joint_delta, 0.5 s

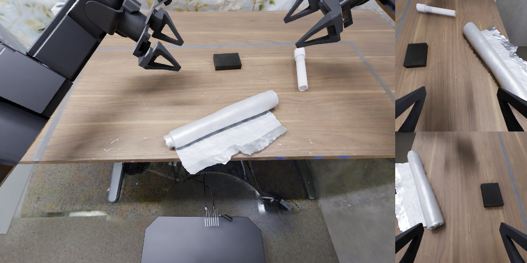R joints -71 35 58 -48 -97 83 76, 645 -202 189, -2 72 -69, 100 3 1, 99. L joints 54 -27 -41 71 79 -62 -71, 600 80 155, -1 -79 -62, -100 1 0, 94. Torso joints 60. Base. Camera 219 25 428, 51 1 -86, 1 -100 0

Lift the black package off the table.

R500500500500500500500499 L500500500500500500500499 B524505500
